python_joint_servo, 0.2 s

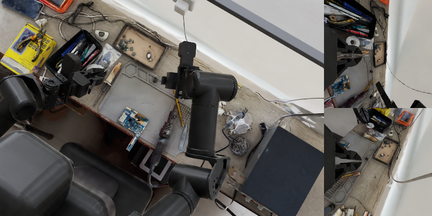R joints -44 -16 32 -73 -57 89 -3, 468 -77 92, 3 39 -92, 43 -84 -34, 4. L joints 20 19 -8 -129 35 55 13, 376 134 94, 66 -29 -69, -21 -96 21, 7. Camera 219 -201 1363, 12 7 -99, 50 -87 0
right.servo_j([-0.769, -0.283, 0.556, -1.273, -0.988, 1.559, -0.056])
right.gripper.move(0.004)
left.servo_j([0.344, 0.328, -0.138, -2.257, 0.603, 0.958, 0.233])
left.gripper.move(0.007)

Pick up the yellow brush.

right.servo_j([-0.809, -0.300, 0.664, -1.253, -0.939, 1.537, 0.005])
right.gripper.move(0.030)
left.servo_j([0.367, 0.299, -0.069, -2.265, 0.632, 0.957, 0.255])
left.gripper.move(0.000)
